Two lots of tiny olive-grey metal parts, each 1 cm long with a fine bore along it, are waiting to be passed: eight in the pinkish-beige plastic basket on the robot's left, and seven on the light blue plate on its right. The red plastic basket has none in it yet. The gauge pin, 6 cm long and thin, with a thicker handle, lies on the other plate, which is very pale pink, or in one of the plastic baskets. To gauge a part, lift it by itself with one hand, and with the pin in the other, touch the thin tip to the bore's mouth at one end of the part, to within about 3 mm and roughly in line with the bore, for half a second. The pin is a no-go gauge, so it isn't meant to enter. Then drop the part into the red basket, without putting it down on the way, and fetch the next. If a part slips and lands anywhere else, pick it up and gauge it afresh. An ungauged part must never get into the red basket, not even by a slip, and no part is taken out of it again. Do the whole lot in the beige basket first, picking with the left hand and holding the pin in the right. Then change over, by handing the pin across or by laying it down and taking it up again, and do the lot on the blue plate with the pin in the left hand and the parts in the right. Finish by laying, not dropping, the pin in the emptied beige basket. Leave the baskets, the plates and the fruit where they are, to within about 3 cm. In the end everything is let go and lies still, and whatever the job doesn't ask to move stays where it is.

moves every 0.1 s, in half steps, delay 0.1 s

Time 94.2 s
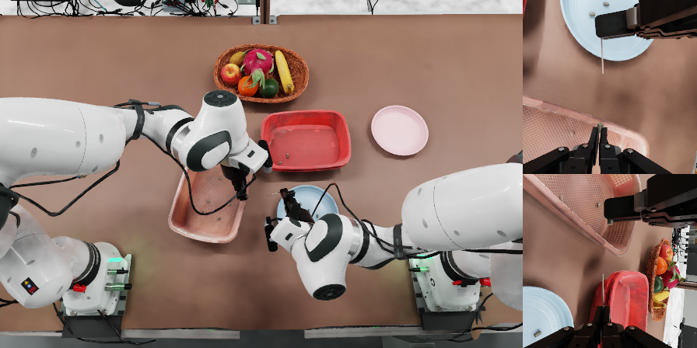C570 R512731319477558578484418555004e602602275 L483731314510594467517465408005e393600284

L551490500481484502495
L538490499484488501495
L533496496487492500495
L528498493488494501495
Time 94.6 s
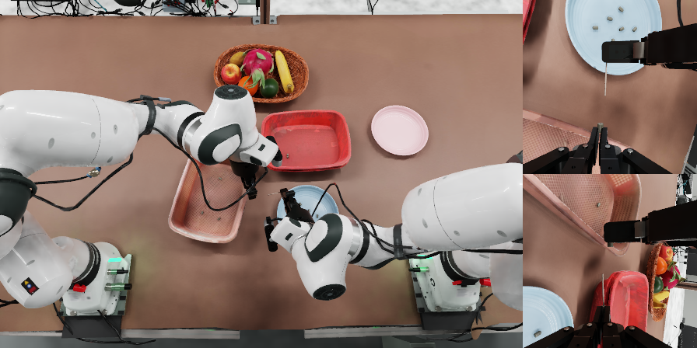C570 R512731319477558578484418555004e602602275 L489731315511592463524462411005e397602288

L526500493491496500495
L527500491491498500495
L529500490491498500495
L530502488491498500495
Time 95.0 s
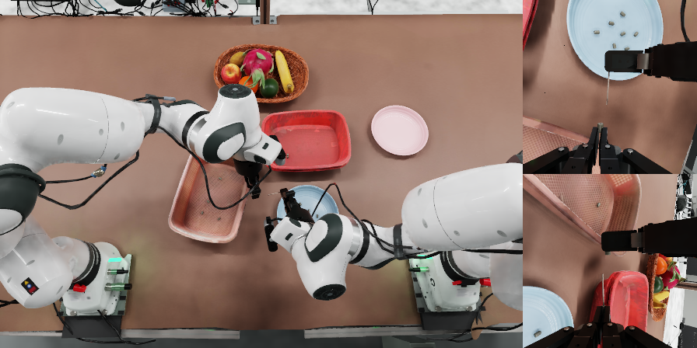C570 R512731319477558578484418555004e602602275 L491732316511592462525461412005e399603289

L526500488493498501495
L520498490494500499495
L516494490494500499495
L512492490494500499495
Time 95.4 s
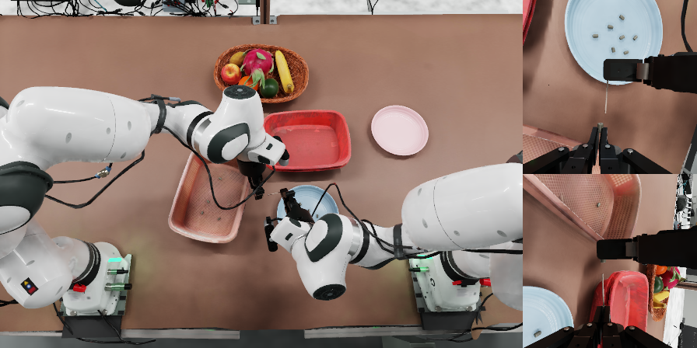C570 R512731319477558578484418555004e602602275 L493733315511592462526460412005e401604291

L511492492
L509492491494500499495
L509494491
L509496491
L505498494
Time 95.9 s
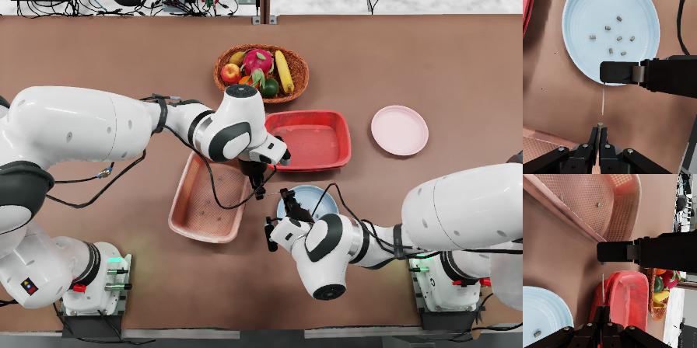C570 R512731319477558578484418555004e602602275 L494733315511591460526459413005e401604291

hold
hold
hold
hold
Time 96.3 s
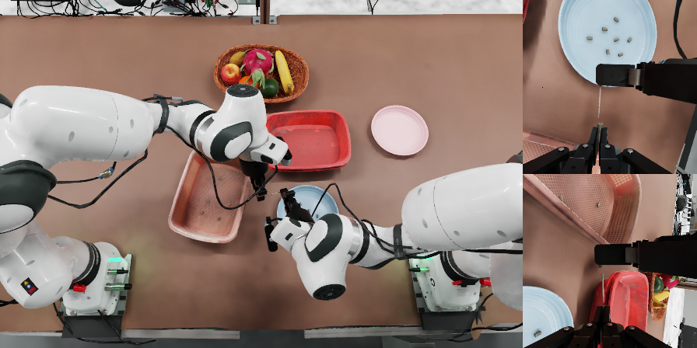C570 R512731319477558578484418555004e602602275 L495733314511591459526457413005e401605291

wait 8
L499500502
L503500504
L505500504
L505500504
L507500503
L507502503
L507502503
L507504503
L507504503
L507504503
L505506503
L505506503
L505506503
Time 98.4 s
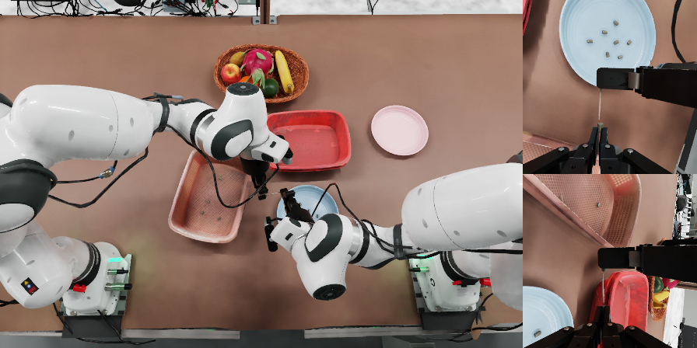C570 R512731319477558578484418555004e602602275 L496732315512590459526457413005e402605292

L504504502
hold
hold
hold
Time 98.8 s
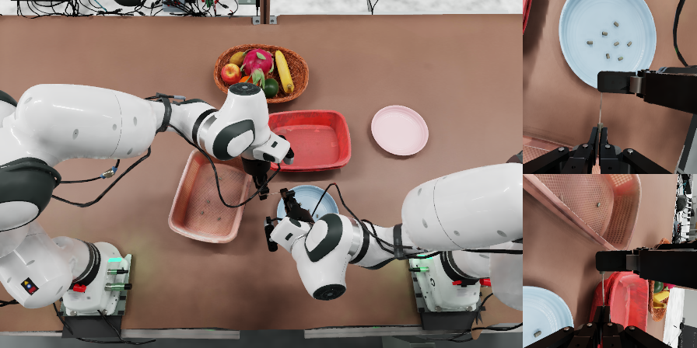C570 R512731319477558578484418555004e602602275 L497733315512590459526457413005e402605292

hold
L499498502
L501498503
L503498504
L503500504
L504500502
L504500502
L504500502
L504500502
L504500502
L504500502
L504500502
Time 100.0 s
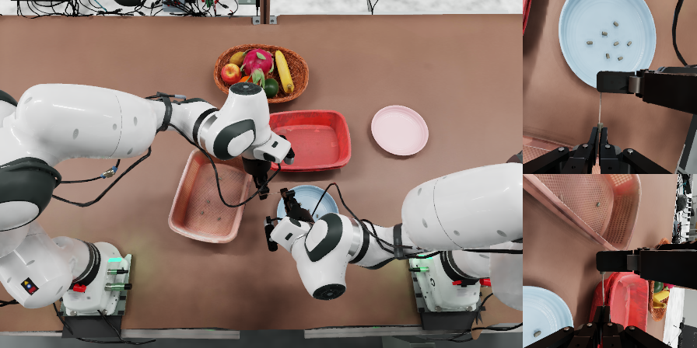C570 R512731319477558578484418555004e602602276 L497732315511590459525457413005e402605292

L504500502
hold
hold
hold
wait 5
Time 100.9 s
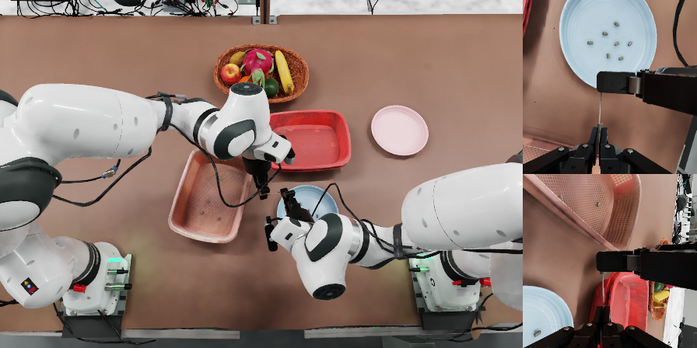C570 R512732319477558579484418555004e602602276 L497733315511590459526457413005e402606293

L490500497
L477500493
L459502507
L442502519
L444504546
L452504568
R505502504 L469504578503504499495
R506502505 L489506582504506500495
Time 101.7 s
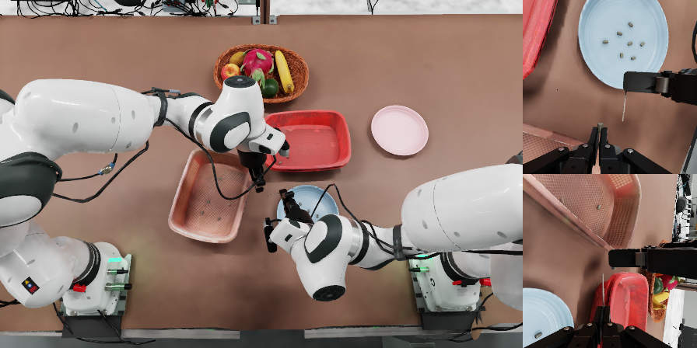C570 R511731318476557578484418555004e602602275 L494733322512591460528458414005e402606294

R506502505 L512508577505506503495
R506502505 L529514574507508503495
R506502505 L540516568508506506495
R506502505 L545516567508504506495
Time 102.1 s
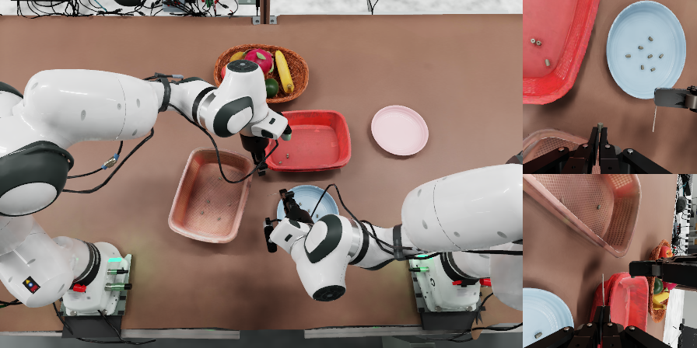C570 R511731318476557578484418555004e602602275 L497733335512593465527463411005e404609298

R505502504 L550516562509502509495
R505502504 L552514563509502509495
R504502502 L552518563512502508495
L552522563512502508495
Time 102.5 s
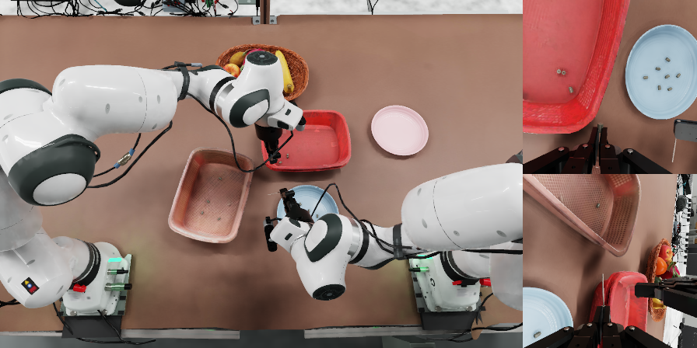C570 R512731319477557579484418555004e602602275 L506734345510595472527470409005e411615303

L545536562514502509495
L542548560514502509495
L532564553514502509495
L524574547514500509495
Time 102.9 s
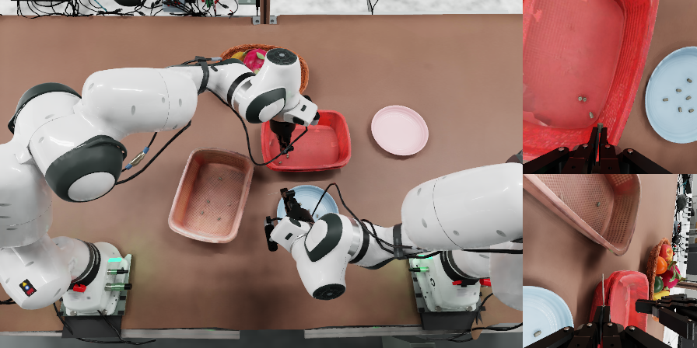C570 R512732319477558579484418555004e602602276 L514738354508598480528478406005e418623307

L514570540512500508495
L510562534511500505495
L504540524507500503495
L498520517
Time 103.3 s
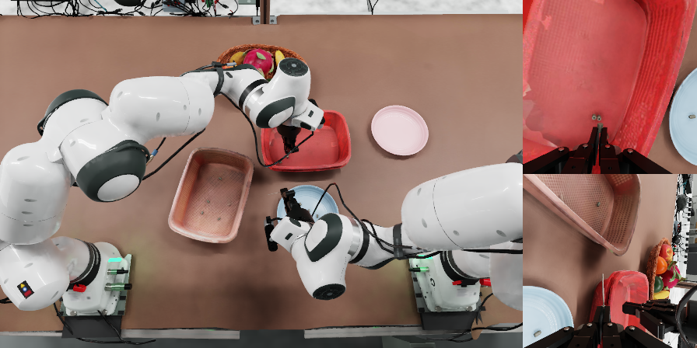C570 R512732319477558579484418555004e602602276 L517748359504599485528485405005e424630309

L494506513502500501517
L491500509502502501517
L489500508502502501517
L489502504500502500506
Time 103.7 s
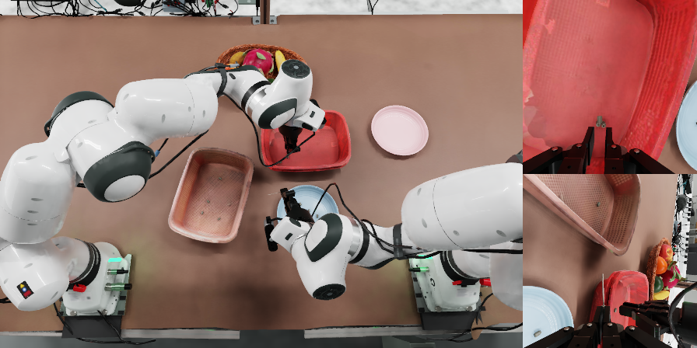C570 R512732319477558579484418555004e602602276 L518750361504599486529486405019e425633309

L491502500
L492502498
L493502497
L494502495
L495500497
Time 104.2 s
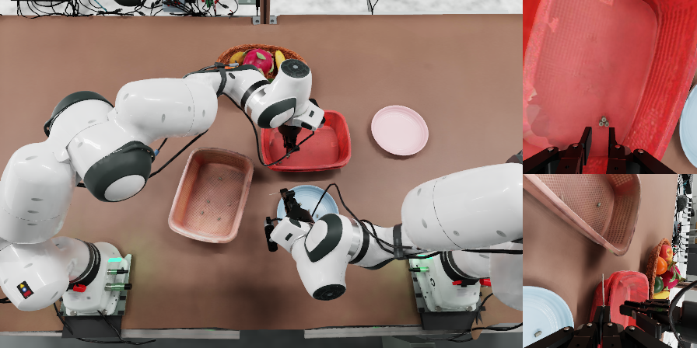C570 R512732319477558578484418555004e602602275 L518750361503599487529486405022e425633310

L496498498
L498496499
L486458484502494501500
L470422470504488502500
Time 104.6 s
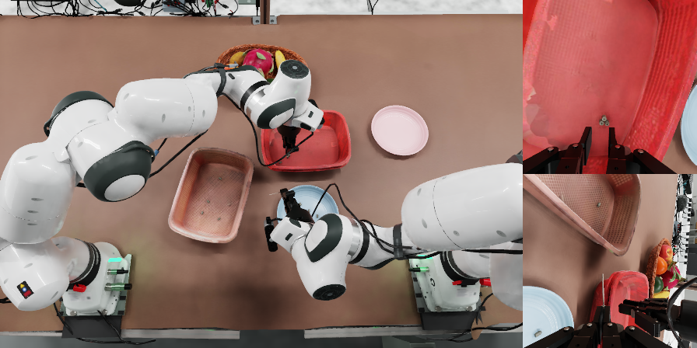C570 R512732319477558578484418555004e602602275 L517750361503599487528486405022e424631309

L453414450505482504500
L438422434505480504500
L427448422505480504500
L421474419506480505500
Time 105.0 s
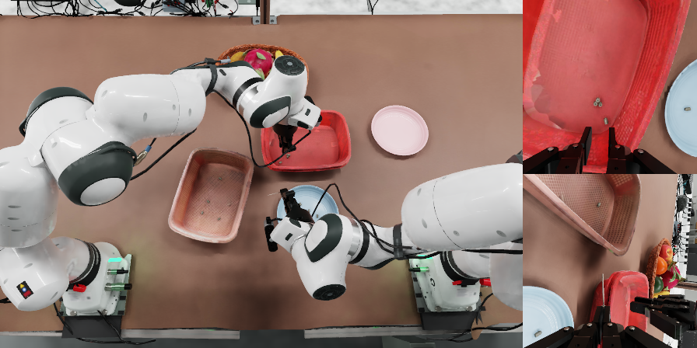C570 R512732319477558578484418555004e602602275 L513740357503599488533488406022e419623305

L419492419506480505500
L419496420506480505500
L420496423506480505500
L421492428507480503500
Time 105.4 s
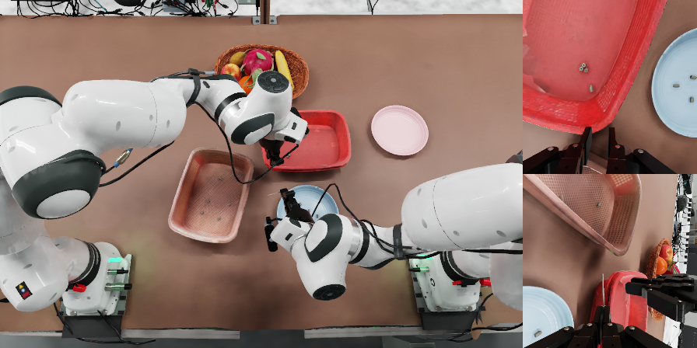C570 R512732319477558578484418555004e602602276 L502739345502599490539490409022e412613298

L423488429507480503500
L423486429507480503500
L423486429507480503500
L425486430508480502500
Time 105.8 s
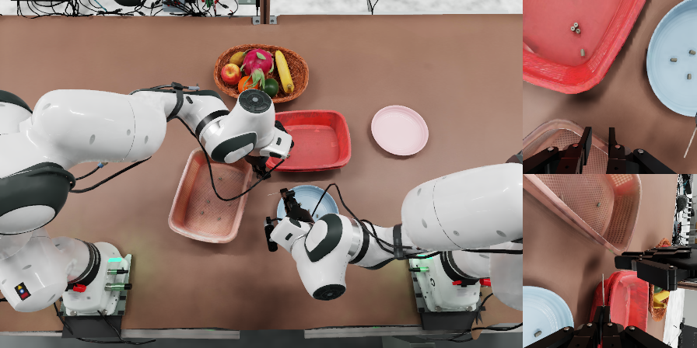C570 R512732319477558578484418555004e602602276 L491740335501600491546492412022e405606291

L427486431508480502500
L427486431508480502500
L428484429508480502500
L429484430508480502500
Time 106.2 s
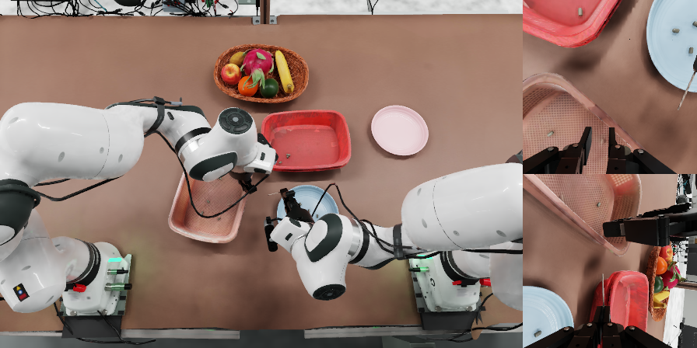C570 R512732319477558578484418555004e602602276 L481740325501600494552494415022e398601284

L430484428508482502500
L433486427509482500500
L436496431509480500500
L438508432509478500500
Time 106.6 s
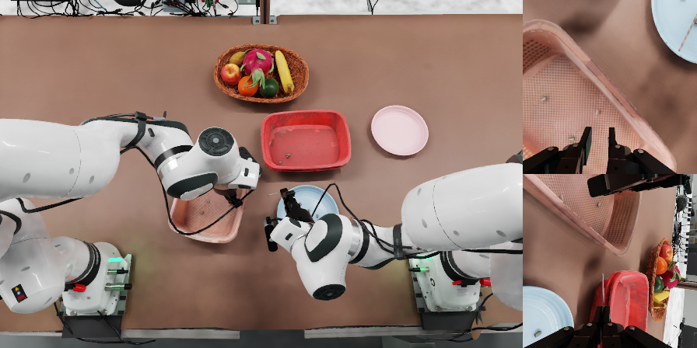C570 R512732319477558578484418555004e602602276 L470740315499600496558497419022e390598278

L447528441509482500500
L457542450507488499500
L475534468505492498500
L488536479503494499500
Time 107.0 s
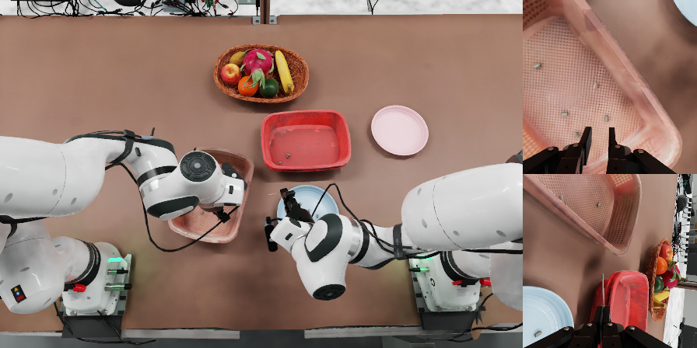C570 R512732319477558578484418555004e602602276 L461745307499600499563500422022e385596274

L499536488503494499500
L507540490503494499500
L511542492500494500500
L512534493500494500500
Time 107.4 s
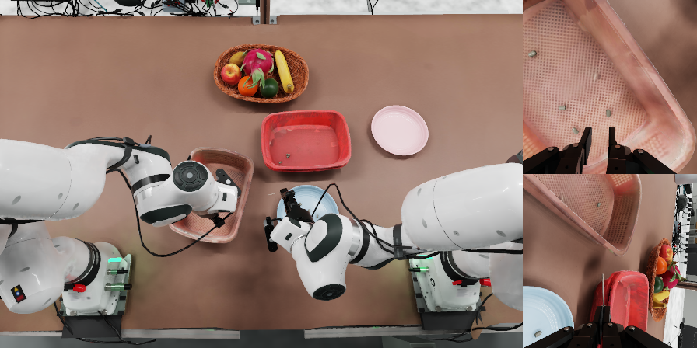C570 R512732319477558578484418555004e602602276 L458750305500600500563500422022e387597274

L514530494500494500500
L515526496500494500500
L515524496500494500500
L513524495500494500500
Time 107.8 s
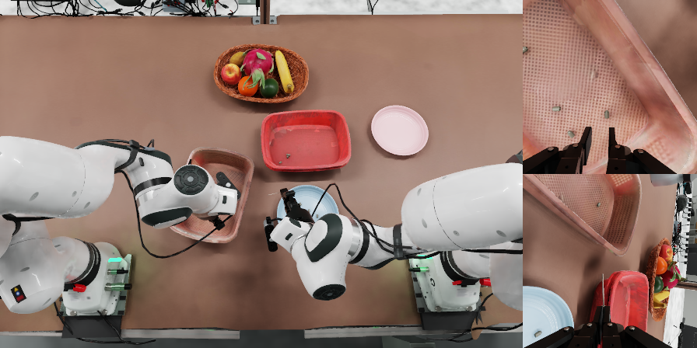C570 R512732319477558578484418555004e602602276 L458754304500600500563500422022e390598277

L512526497502494501500
L512526497502494501500
L512520497500494500500
L513516500500494500500
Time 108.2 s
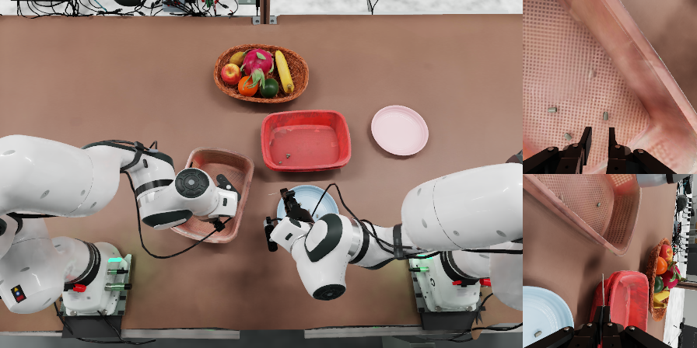C570 R512732319477558578484418555004e602602276 L457757303500600500563500422022e392598278

L513510500500494500500
L514506503500494500500
L514506503500494500500
L514506503500494500500
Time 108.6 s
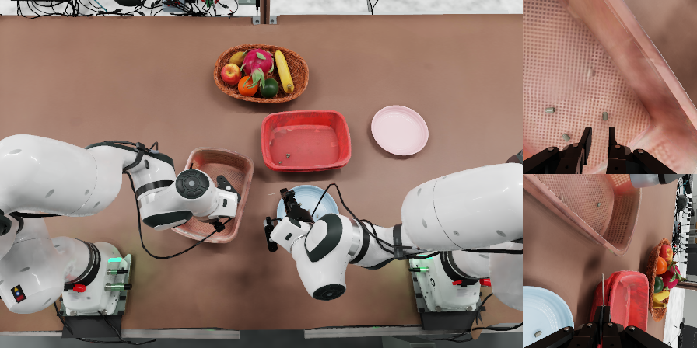C570 R512732319477558578484418555004e602602276 L457758303500600500563500422022e393599279

L514506503500494500500
L513504502
L511504501
L506502501
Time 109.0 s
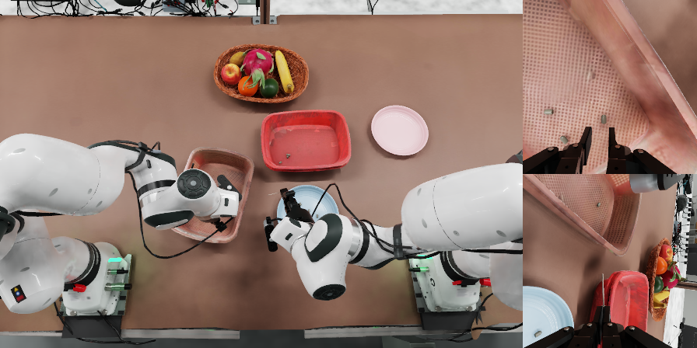C570 R512732319477558578484418555004e602602276 L458758303500600500565500424022e394599279

hold
hold
hold
hold
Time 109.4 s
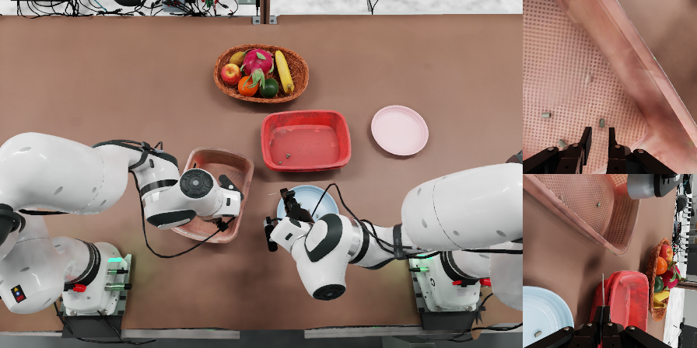C570 R512732319477558578484418555004e602602276 L459759304500600500565500424022e395600280

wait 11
L498504499
L498510499
L500514500
L501518498
L501522498
L501524498
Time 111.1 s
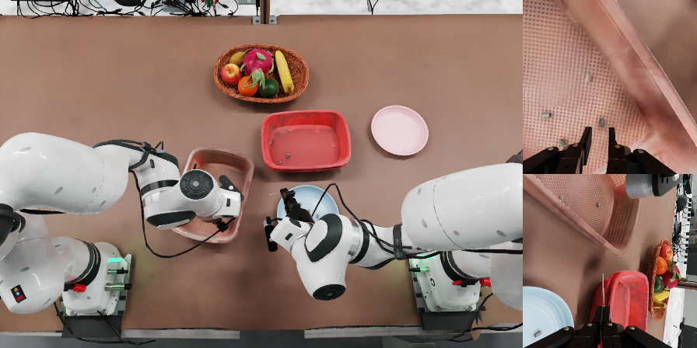C570 R512731319477558578484418555004e602602276 L459759303499600500564501423022e395600280

L502526501
L502524501
L504522502
L503520504
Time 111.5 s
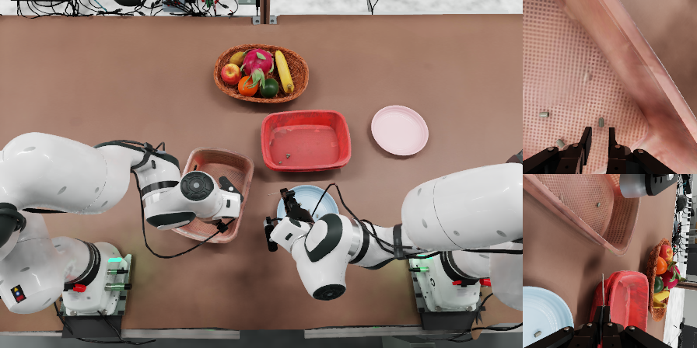C570 R512731319477558578484418555004e602602276 L459760303499600500564501423022e396600280

L505520504
L505518504
L505518504
L505516504
L505516504
L503516504
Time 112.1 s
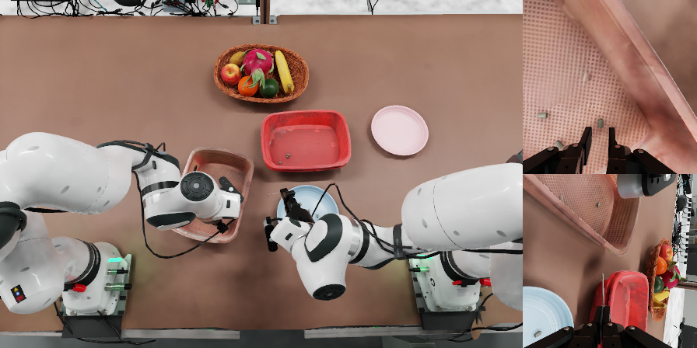C570 R512731319477558578484418555004e602602276 L459761303499600500564500424022e397600281

L504512502
L504506502
L505500503
L505496503
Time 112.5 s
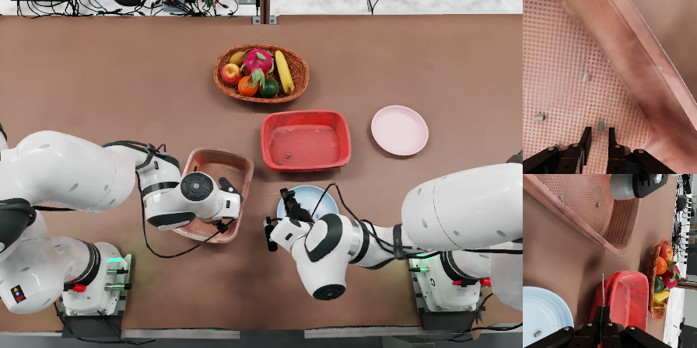C570 R512731319477558578484418555004e602602276 L459763303500600500565500424022e399601282

L505496503
L505496503500500500478
L505496503500500500478
L500498500500500500478
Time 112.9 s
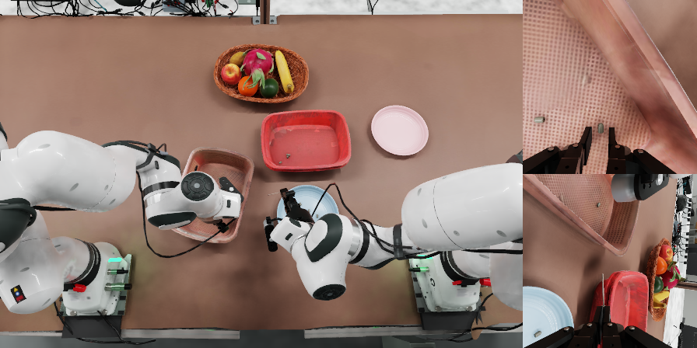C570 R512731319477558578484418555004e602602276 L460762303500600500565500424014e399601282

L495500497499500502494
L493502497
L493502497
L495500497
L495500497
L495500497
L495500497
L495500497
L495458497496504500496
L495416497492510498496
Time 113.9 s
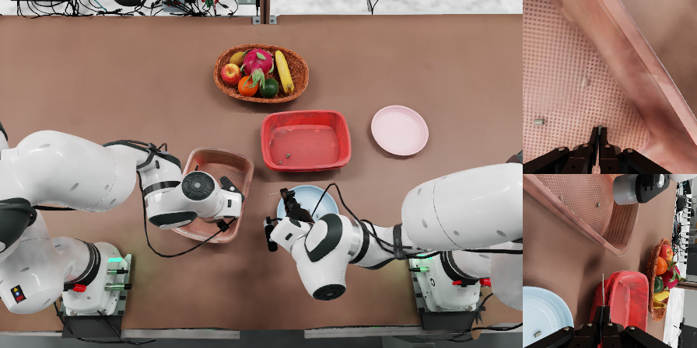C570 R512731319477558578484418555004e602602276 L460762304500600500565500424005e398601281

L504378500481520493496
L515346510477530484495
L536350522474532481495
L550370529475532479495
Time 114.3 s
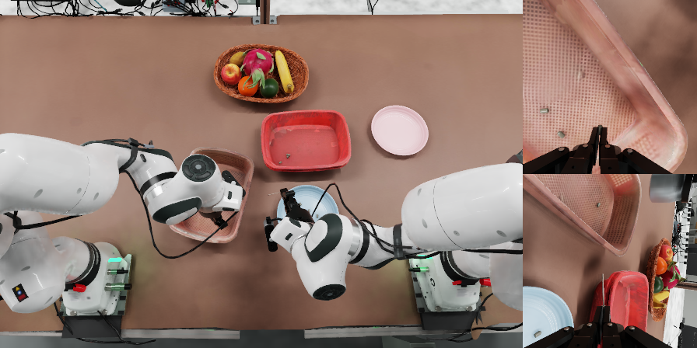C570 R512731319477558578484418555004e602602276 L461750302499599488559491419005e390598277

L566406534478530481496
L579438538478528481496
L587460540480524481496
L593474543477524482495
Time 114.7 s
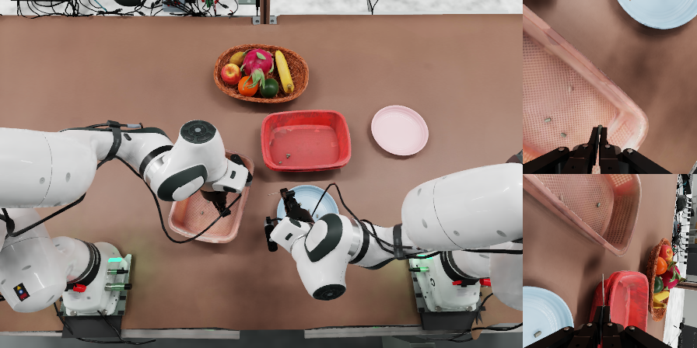C570 R512731319477558578484418555004e602602276 L468735305505597477545477414005e384596274

L596482545477522482496
L595486546479522483496
L576492539485516486495
L569494536486512487495
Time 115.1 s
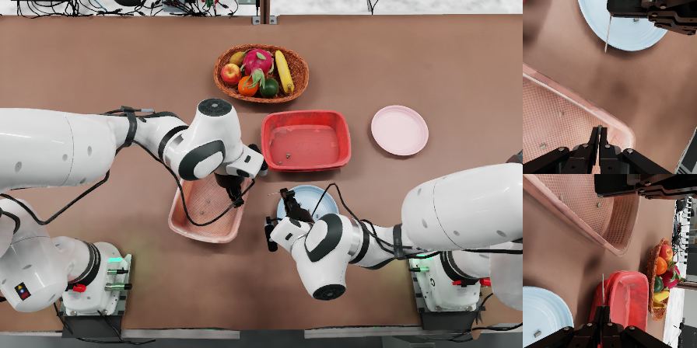C570 R512731319477558578484418555004e602602276 L479731309507594467535466413005e391598280

L564496529488510488496
L558494526489510486496
L554494526491510487496
L542494523495508488495
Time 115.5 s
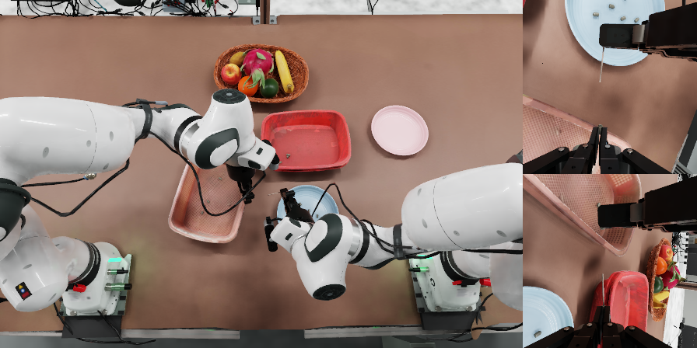C570 R512731319477558578484418555004e602602276 L486731311508592462530461413005e396601285

L537498520495504491495
L532500516497502492495
L531504513497502492495
L534504512497502492496
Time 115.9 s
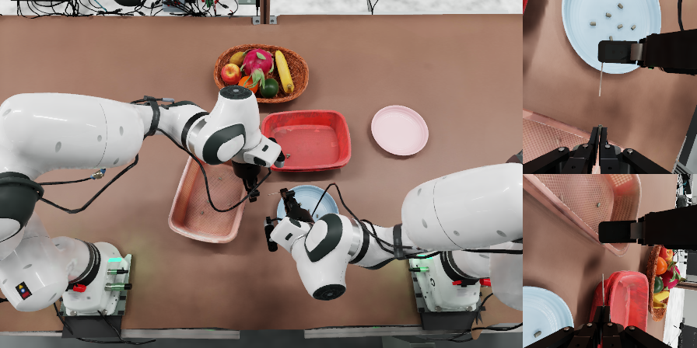C570 R512731319477558578484418555004e602602276 L490731313509591461528460413005e399602287

L535506510497502492495
L535504510497502492496
L531502509497502492496
L527500509497502492496
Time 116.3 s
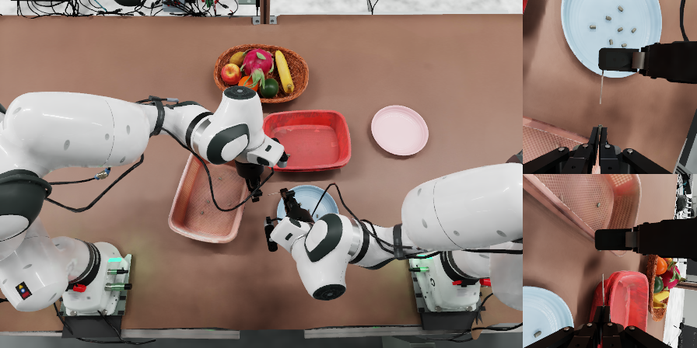C570 R512731319477558578484418555004e602602276 L491733313509591460528459413005e401603288

L522496509499502493495
L521494508499502493495
L520494510499502493495
L518494509499500493495
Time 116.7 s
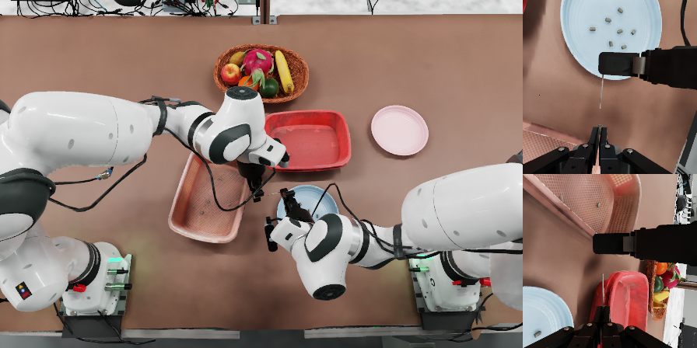C570 R512731319477558578484418555004e602602276 L492733313509591460528459413005e402604289

L516496508499500493496
L510498507
L505502507
L502502505
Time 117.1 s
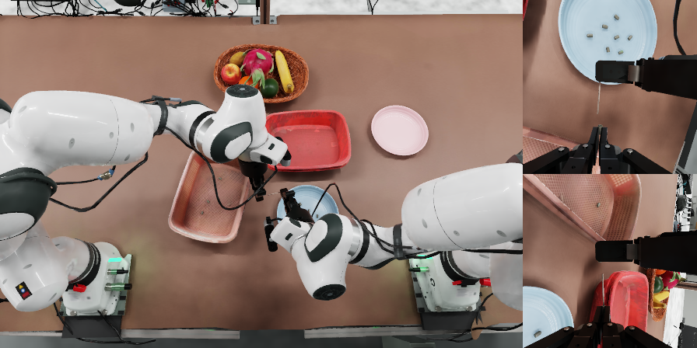C570 R512731319477558578484418555004e602602276 L494732314511591459526458413005e402604289

L503502504
hold
hold
hold
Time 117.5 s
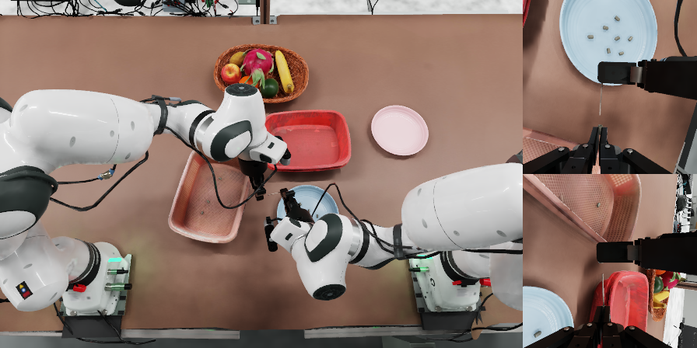C570 R512731319477558578484418555004e602602276 L494732314511590459526457413005e402604289

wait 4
L502500501
L505500503
L505500503
L507500503
L508500502
L508500502
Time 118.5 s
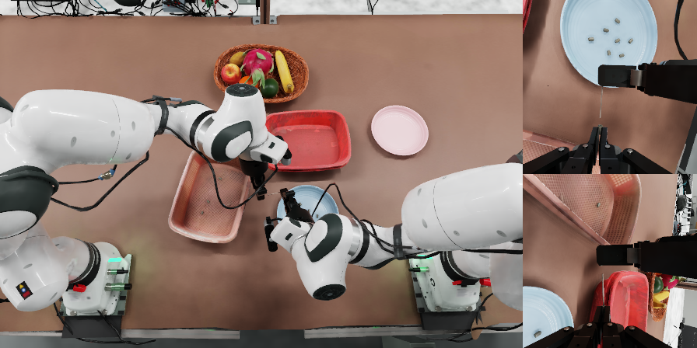C570 R512731319477558578484418555004e602602276 L495732315512591459526458413005e402605290

L506500501
L506500501
L505498503
L505498503
L504498502
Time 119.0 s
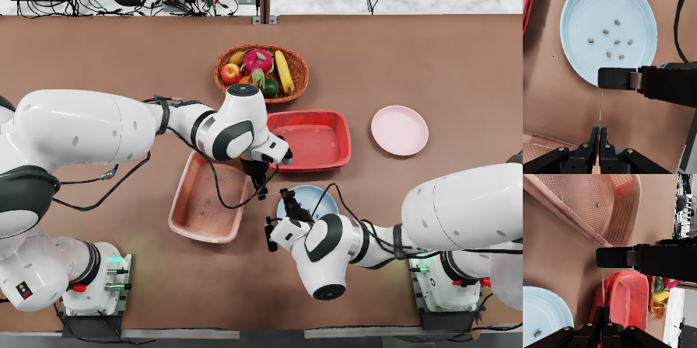C570 R512731319477558578484418555004e602602276 L496733315512591459526458413005e403605290

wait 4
L501500498
L503500499
hold
L504500500
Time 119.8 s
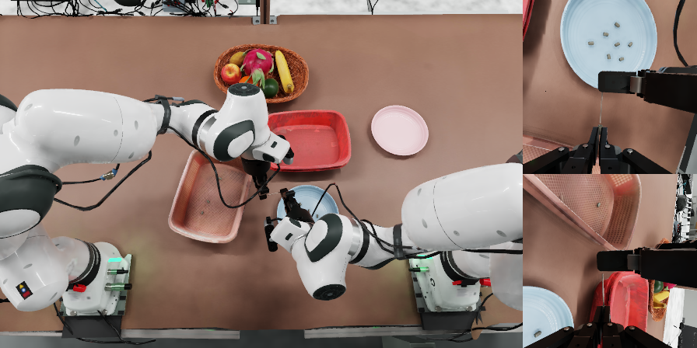C570 R512731319477558578484418555004e602602276 L497732315512591459526458413005e403605290

hold
hold
hold
hold
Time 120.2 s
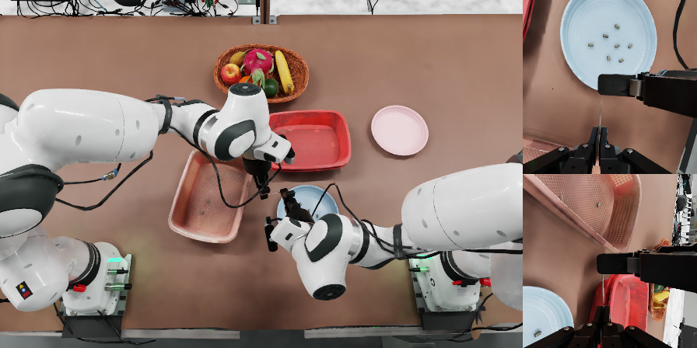C570 R512731319477558578484418555004e602602276 L498733315512591459526458413005e404605290

hold
hold
hold
hold
